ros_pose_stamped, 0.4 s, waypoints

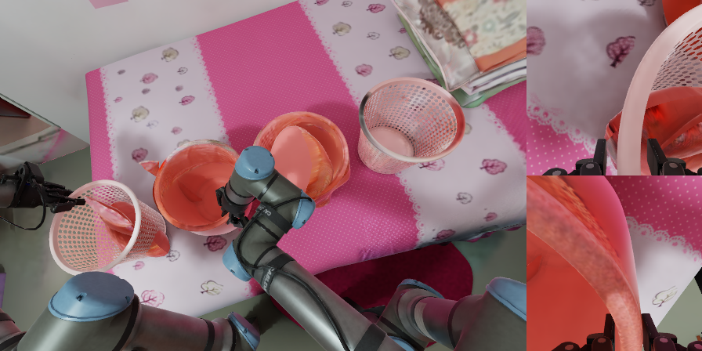R 449 94 252, -13 44 -89, -90 -42 -8, 25. L 630 584 257, 6 -38 -92, -81 -56 18, 38. Camera 286 -77 988, 34 5 -94, -21 -97 -12
right_pose: {position: {x: 0.4489, y: 0.0944, z: 0.2517}, orientation: {x: -0.824, y: 0.516, z: 0.175, w: 0.157}}
right_gripper: {position: 0.0249}
left_pose: {position: {x: 0.6297, y: 0.5838, z: 0.2567}, orientation: {x: 0.877, y: -0.439, z: 0.113, w: 0.159}}
left_gripper: {position: 0.0376}

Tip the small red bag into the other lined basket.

right_pose: {position: {x: 0.4490, y: 0.0943, z: 0.2517}, orientation: {x: -0.824, y: 0.516, z: 0.175, w: 0.157}}
right_gripper: {position: 0.0254}
left_pose: {position: {x: 0.6292, y: 0.5832, z: 0.2536}, orientation: {x: 0.877, y: -0.439, z: 0.114, w: 0.158}}
left_gripper: {position: 0.0004}
